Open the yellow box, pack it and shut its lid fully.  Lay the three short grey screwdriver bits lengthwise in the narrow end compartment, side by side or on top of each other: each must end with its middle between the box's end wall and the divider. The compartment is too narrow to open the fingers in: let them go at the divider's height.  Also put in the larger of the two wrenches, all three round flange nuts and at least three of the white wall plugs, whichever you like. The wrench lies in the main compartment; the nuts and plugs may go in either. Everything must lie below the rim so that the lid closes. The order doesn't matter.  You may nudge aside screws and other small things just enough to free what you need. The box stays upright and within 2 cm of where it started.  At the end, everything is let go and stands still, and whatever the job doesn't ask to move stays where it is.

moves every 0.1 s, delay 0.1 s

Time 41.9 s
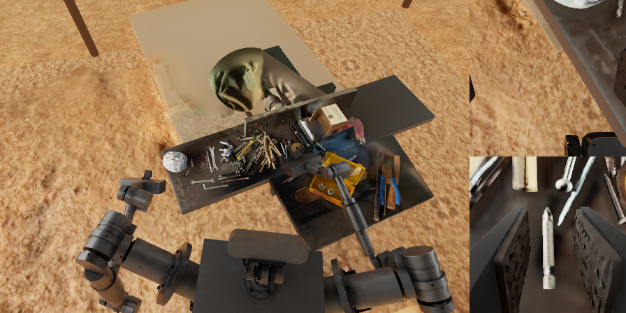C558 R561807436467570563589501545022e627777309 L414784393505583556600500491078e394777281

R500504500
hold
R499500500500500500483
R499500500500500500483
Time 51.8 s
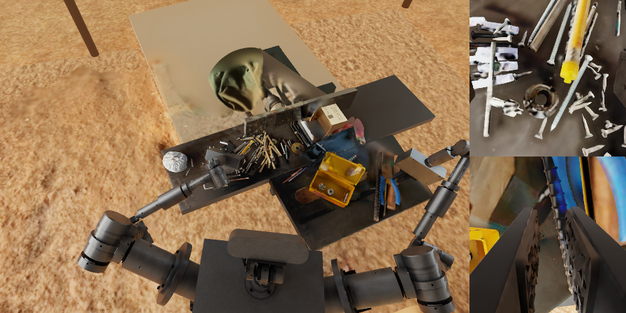C558 R665777395477596513583527451013e656761319 L496797435524574562594499466078e404771343

hold
hold
L499501501500492500460
L498502501500484500460
L500502499500482500476
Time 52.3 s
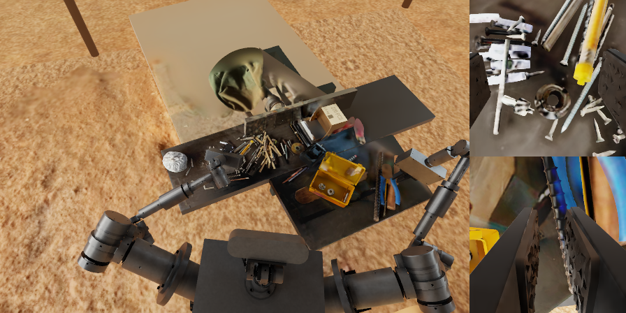C558 R665777395477596513583527451013e656761319 L494798436517575564597499475051e406771343

L500502499500482500493
L500502500500482500500
L501502500500482500500
L501502500499482500500
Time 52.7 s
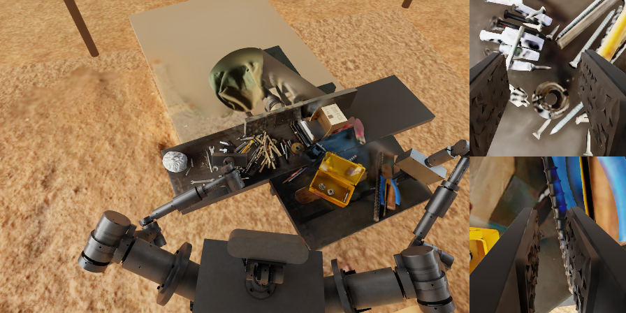C558 R665777395477596513583527451013e656761319 L494799436500575566600499502037e418772343

L501501500500482500500
L500501500500482500500
L500502500500482500500
L500501500500482500500
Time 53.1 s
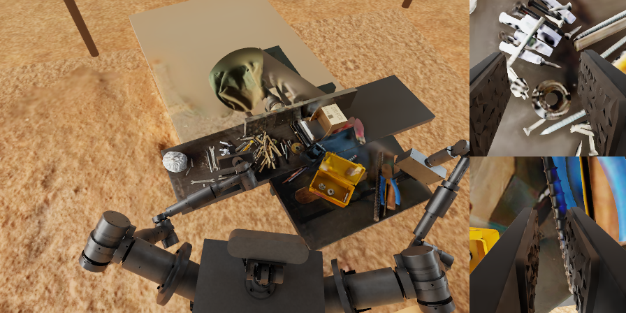C558 R665777395477596513583527451013e656761319 L494801437481575563596499529037e431769345

L501501500500482500500
L501501500500482500500e524483515
L501501500499482500500e522481517
L500500501500482500500
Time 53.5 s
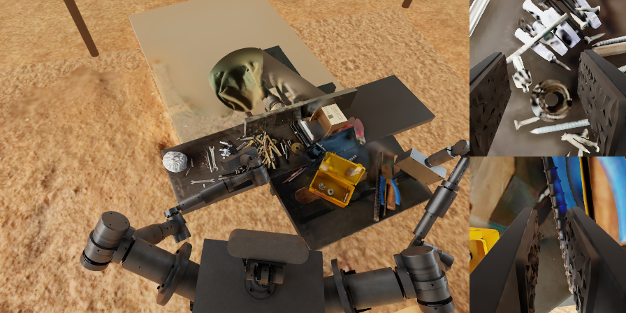C558 R665777395477596513583527451013e656761319 L493803437465576555584499555037e442764349

L501500500500484500500
L501500500500491500500
L502500501
L501502500e496496507
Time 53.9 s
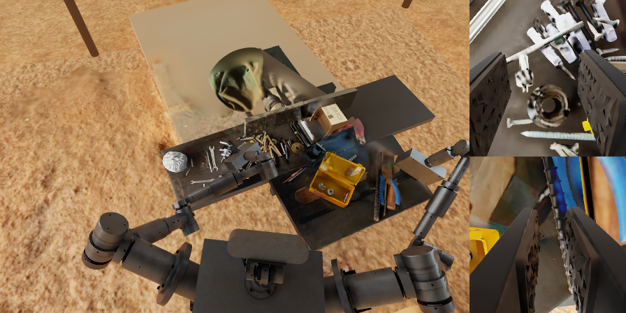C558 R665777395477596513583527451013e656761319 L493803438455576547572499569037e449758353

L500503500e494496508
L499502501
L499502501
L500503500
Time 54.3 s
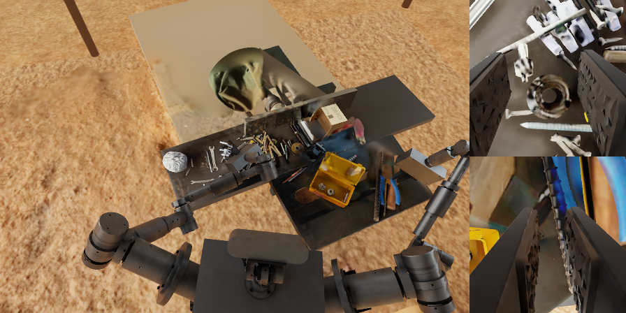C558 R665777395477596513583527451013e656761319 L493804437456576547572499569037e448757354

L500503500
L499503500
L500503500e496497506
L500503499e496496507
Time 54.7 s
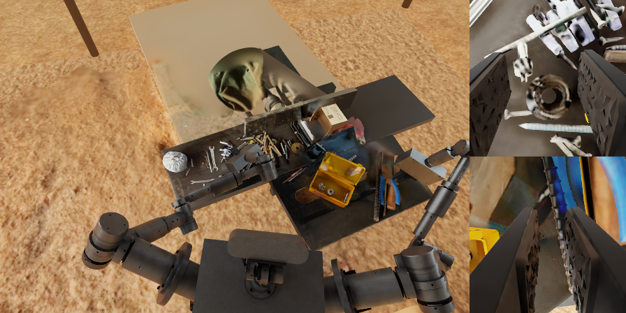C558 R665777395477596513583527451013e656761319 L493805437456576547572499569037e448757355

hold
hold
hold
hold
